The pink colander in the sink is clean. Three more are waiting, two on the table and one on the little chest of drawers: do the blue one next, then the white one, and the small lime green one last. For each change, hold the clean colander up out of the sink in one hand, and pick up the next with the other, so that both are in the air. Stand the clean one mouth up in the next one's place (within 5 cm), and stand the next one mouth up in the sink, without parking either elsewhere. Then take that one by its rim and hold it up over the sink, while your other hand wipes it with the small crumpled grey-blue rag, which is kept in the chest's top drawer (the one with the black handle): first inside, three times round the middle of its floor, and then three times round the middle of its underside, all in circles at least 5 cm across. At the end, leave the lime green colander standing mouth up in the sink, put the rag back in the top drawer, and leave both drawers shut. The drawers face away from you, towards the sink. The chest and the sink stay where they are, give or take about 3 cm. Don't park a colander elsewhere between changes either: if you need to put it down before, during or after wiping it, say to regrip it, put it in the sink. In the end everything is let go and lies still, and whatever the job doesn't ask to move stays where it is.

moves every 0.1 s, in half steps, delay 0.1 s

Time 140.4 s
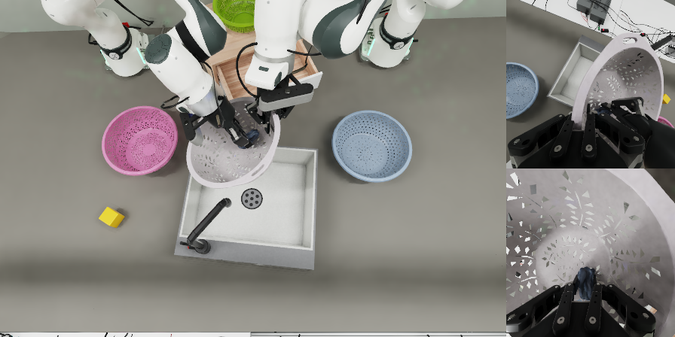C570 R492697341545588484465534587033e390596433 L506682343496594465406485468016e599592439

R544496432502502509490 L501510504
R532502429502504509490 L503512505
R510510412500504508490 L505512503
R490516401500504508490 L505512503
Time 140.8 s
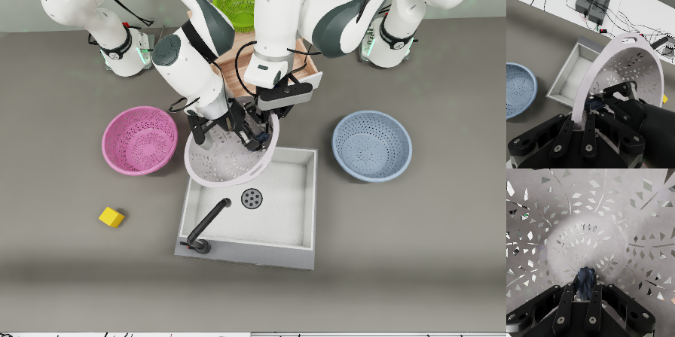C570 R498692336546587485465534587033e393598430 L505682343496593465406484469016e599592439

R481522412500504508490 L505510503
R459530417500502510490 L505510503
R444538424500500508490 L505508503
R444538440500500508490 L506506501
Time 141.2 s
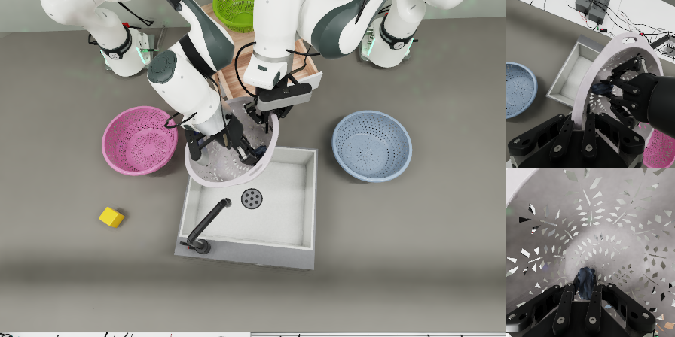C570 R496692325545588484466534588033e395601425 L505683343496594465406484469016e599592439

R433544462503500507490 L506502501
R424548483503498505490 L506500499
R435544498 L504500499
R431548525 L504498499
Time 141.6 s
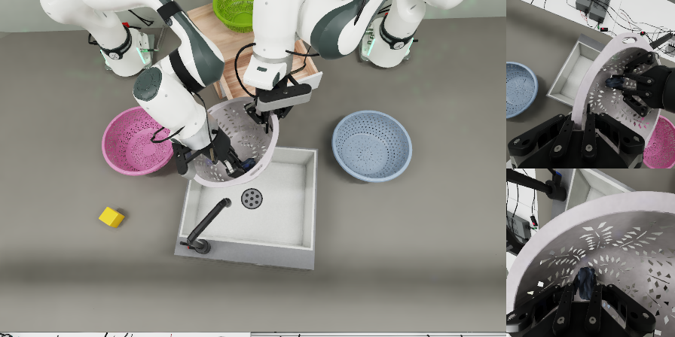C570 R487696318544588483466534588033e394602422 L506684343497594466406485469016e599592439

R431550552 L501496496
R436542555 L498494498
R449538581 L497492497
R461532600 L497490495
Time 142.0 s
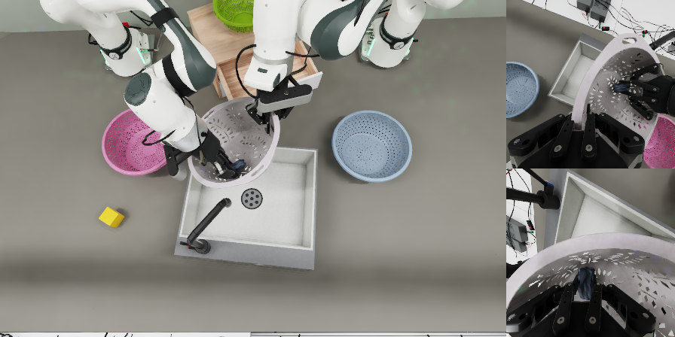C570 R480701320544588483465534588033e392600424 L506684344498594466406487468016e599592439

R474526597 L497490495
R495518602 L497492495
R515510604 L497492495
R521508589 L497492495
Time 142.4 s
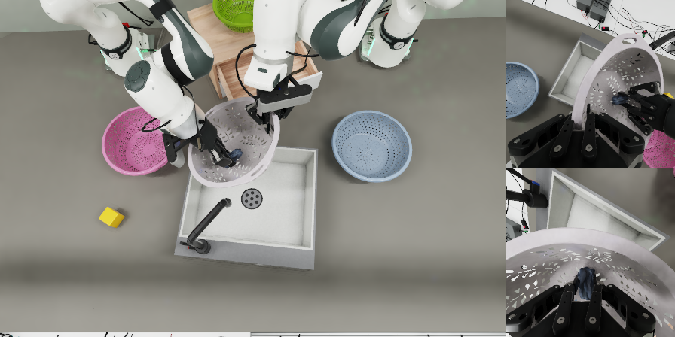C570 R479703330544588483465534587033e389597428 L506684344498594466406486469016e599592439

R540498577503504503490 L497492497
R555490564505504503490 L497494497
R549492548503504505490 L494496499
R556486523503502507490 L494498499
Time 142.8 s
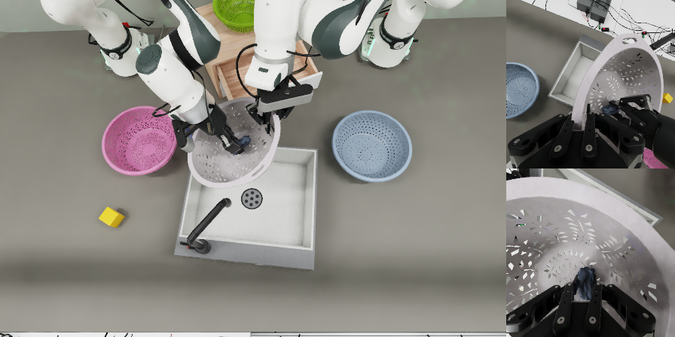C570 R485701338545588484465534587033e388595432 L507684343498594466406486468016e599592439

R562480496503502507490 L494498501
R555484486503502507490 L494500501
R549490456503502507490 L498504502
R540496431503504507490 L503510505
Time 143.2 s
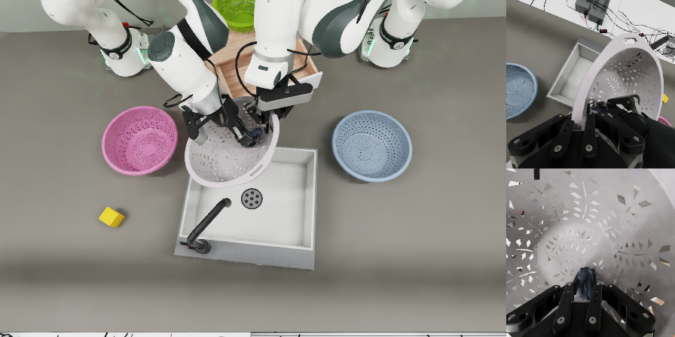C570 R494695341546588484465534587033e390596433 L505682343496593465406484469016e599592439

R530504429502504509490 L505512505
R510512412502504509490 L505512505
R490516401500504508490 L505512507
R482520410500504510490 L503512507
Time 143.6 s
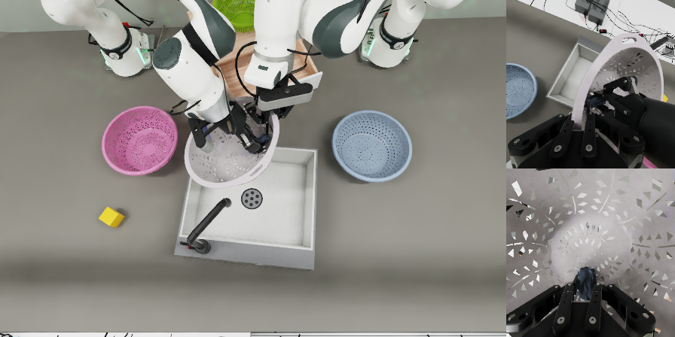C570 R498691333546587485465533588033e394599428 L505682342496593465406484469016e599592439

R459530417500502510490 L503510505
R441538425500500510490 L503508505
R444536440500500508490 L505506503
R431542462500498508490 L506502501
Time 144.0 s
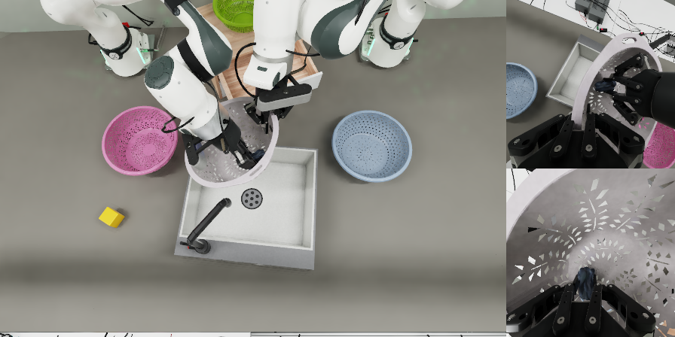C570 R494693322545588484466533588033e395602424 L505683343496594465406485469016e599592439

R424548483501498506490 L506500501
R433544497 L504500499
R431548525
R429548552 L500496498
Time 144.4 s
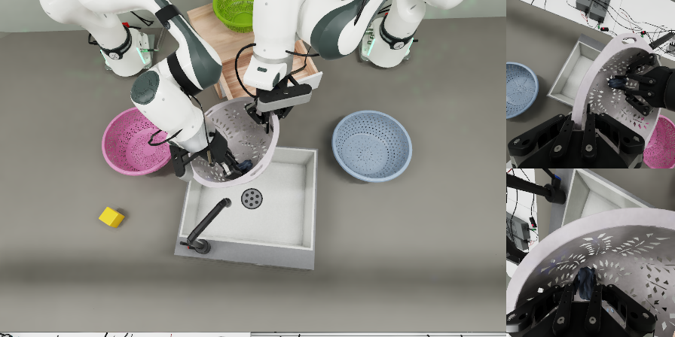C570 R485697318543589484465533588033e393602422 L506684343497594466406486469016e599592439

R436540557 L498494498
R447536580 L497492497
R461532600 L497490495
R474526595 L497490495
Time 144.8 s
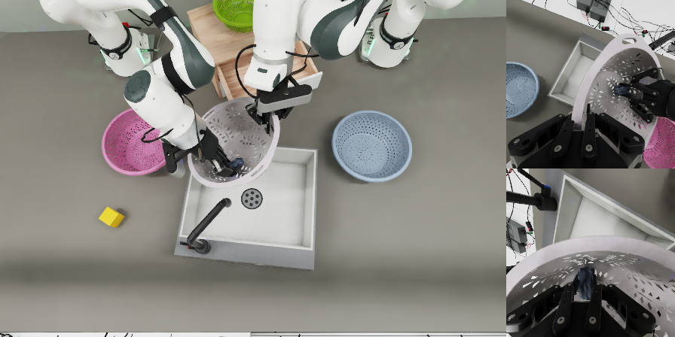C570 R479702322543589483465534588033e391599425 L506684344498594466406487469016e599592439

R504490589 L497492495
R529454578 L497492497
R530420542 L497492497
R514400509505502503490
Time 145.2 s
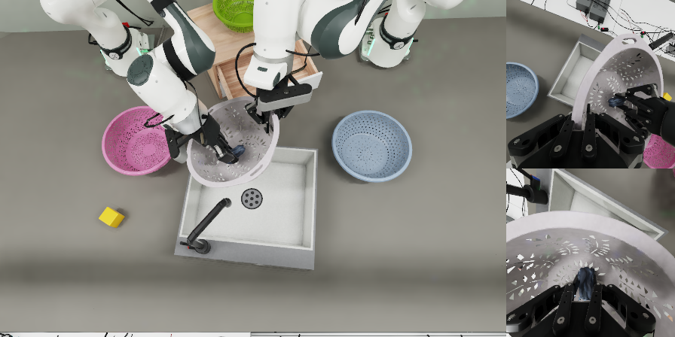C570 R482700332544588483465534587033e388596430 L506683343497594465406485469016e599592439

R495424493505504505490 L504510501
R481452485503504507490 L507518504
R476484490502504509490 L509520504
R478502497502504509490 L509520504
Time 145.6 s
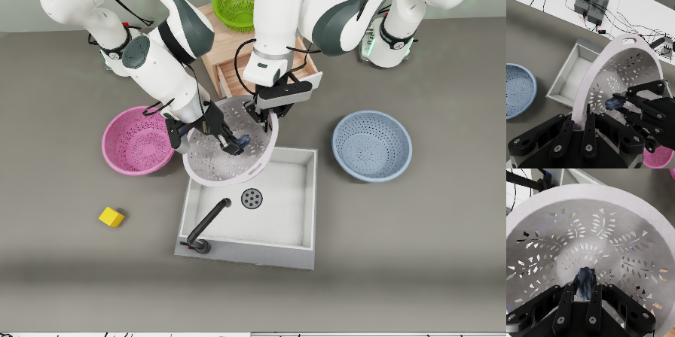C570 R485688332546587484465534587033e386595432 L505681343495593464406484469016e600592439

R479504501502504509490 L507518504
R482504500502504509490 L506512501
R484502500501504506490 L502506498
R488500499
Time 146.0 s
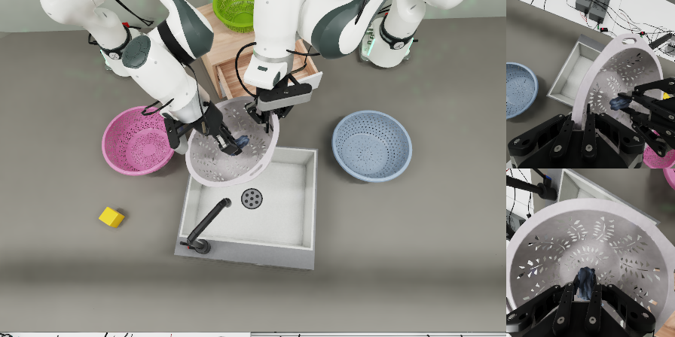C570 R484689332544588485465533588033e386595432 L506683343497594465406485469016e599592439

R492498500
R495496503
R497496503
R497496503
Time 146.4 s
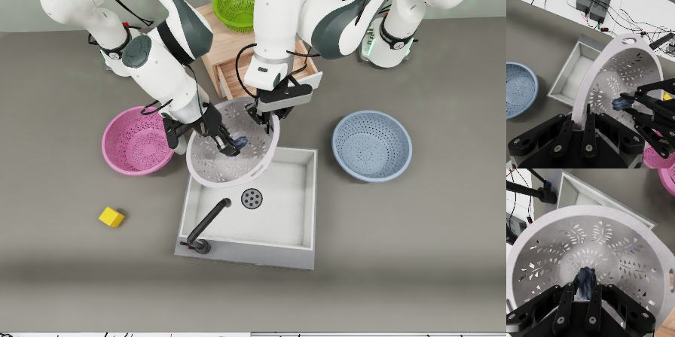C570 R483689332542589484465532588033e386595432 L506684343497594466406485469016e599592439

R497498503
hold
R497502503
R497504503
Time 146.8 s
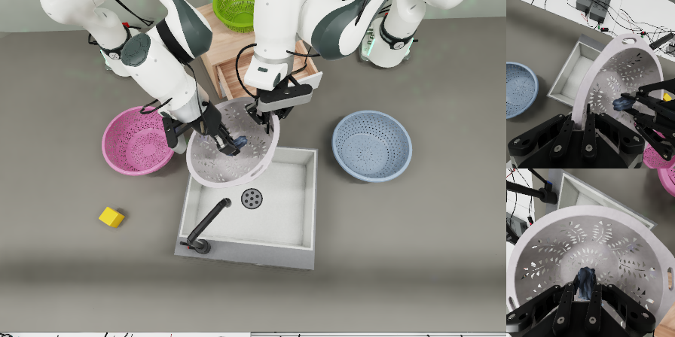C570 R483688332543589484465532588033e386594432 L506684343497594466406485469016e599592439

R500502502
hold
hold
hold
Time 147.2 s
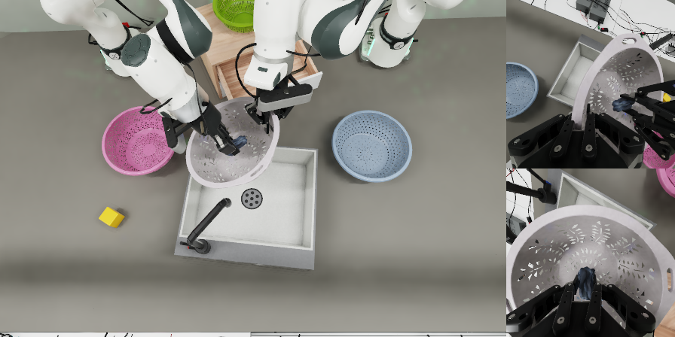C570 R482689332542589484465532588033e385594433 L506683343497594465406485469016e599592439

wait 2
R489478502
R478456505
R457440499505500489490
R439432490509500479490
R432436485511500472490
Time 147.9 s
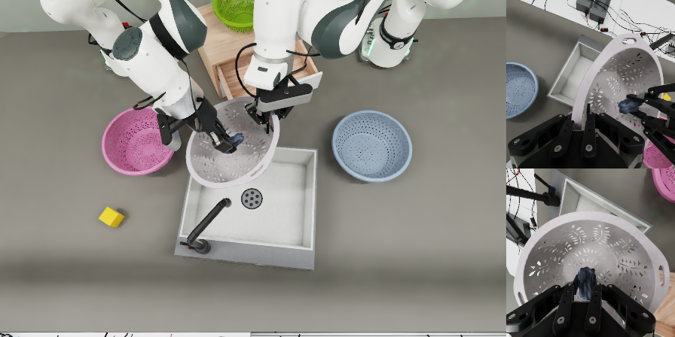C570 R479683332544588484466533588033e383593434 L506683343497594465406485469016e599592439

R429442480510498465490
R433446479509498461490
R441452478508498463490
R444450477509498461490 L501496496501502506490
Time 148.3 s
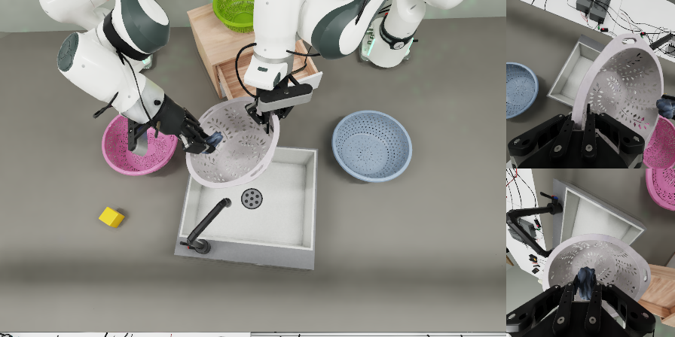C570 R467674328557581488473532591033e376590437 L506683343497594465406485469015e599592439

R444446475509498459490 L502490492502504511490
R448446474507498461490 L502486490501506515490
R445442469505498458490 L503476486501512523490
R446438467506498456490 L507470485501516531490
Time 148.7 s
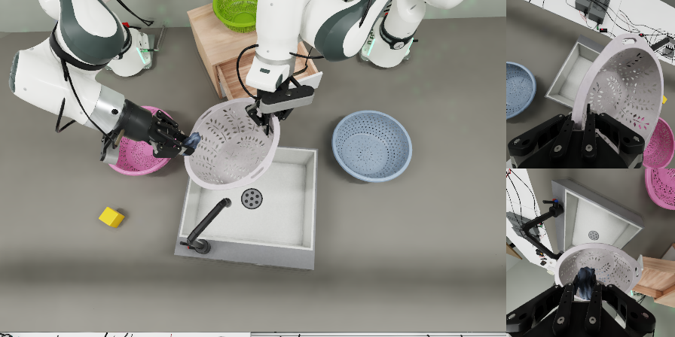C570 R456668324570571492479531593033e371589438 L505682341493594466407482468015e600592438

R454442467505498458490 L515468489501518531490
R453438463504500454490 L523462487500520535490
R456434457506500448490 L523456487501520541490
R463436455507502444490 L522452484500522545490
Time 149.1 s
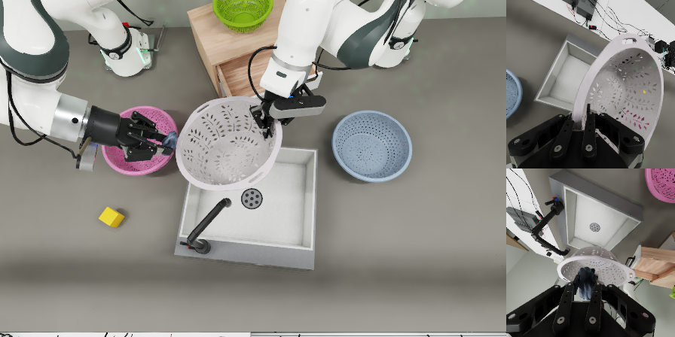C570 R446661322583556496485528595033e368589437 L504677337475592469409467475015e603590439

R468444452507502442490 L525450481498522547490
R484460451507502442490 L527450480496522546490
R500474453507502442490 L526452477496520546490
R521490460507504444490 L526454477496520544490
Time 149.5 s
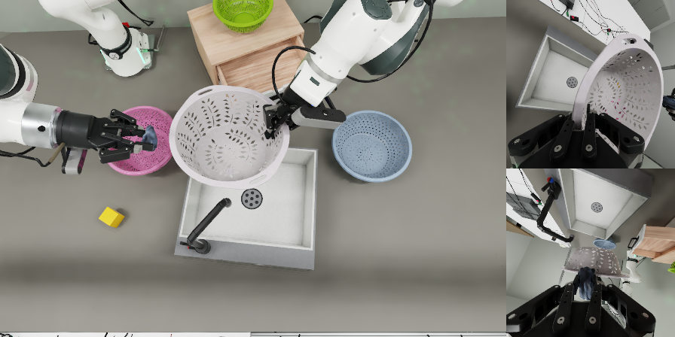C570 R440651321595531499493524597033e366590434 L505670332449583476418445483015e608589440

R534500467507504444490 L526456475496518544490
R552512477507506444490 L526460477496520544490
R565518486507508442490 L524458477498520545490
R577526493506508446490 L520462476497518542490
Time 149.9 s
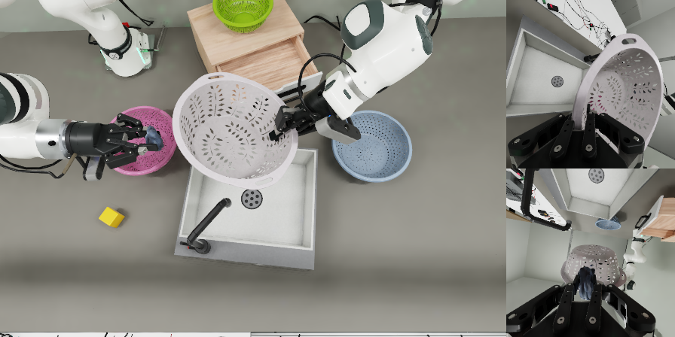C570 R445650321600505500499517599033e368593427 L508665329429568482433427491015e610589440

R582532498505508450490 L518468473497516540490
R573530494503508458490 L516478475496512534490
R574530492505510460490 L514490474497512532490
R574530492505512460490 L512498472499512533490
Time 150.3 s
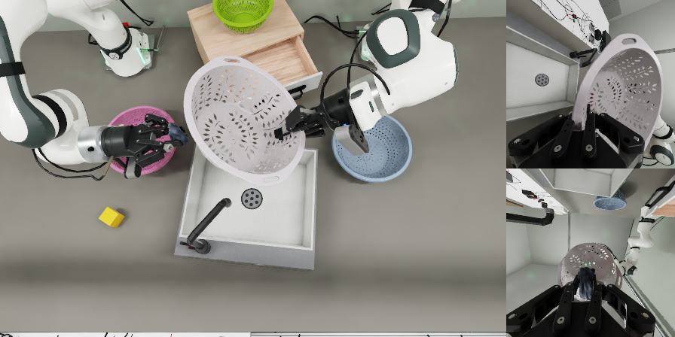C570 R457654325598481500502510599033e372596421 L510659328415552490448415496015e612589438

R574532492505512462490 L512502472499510533490
R577538495505512462490 L516512473499510533490
R579540495505512462490 L518520475496510534490
R576540493505512462490 L517524479497510532490
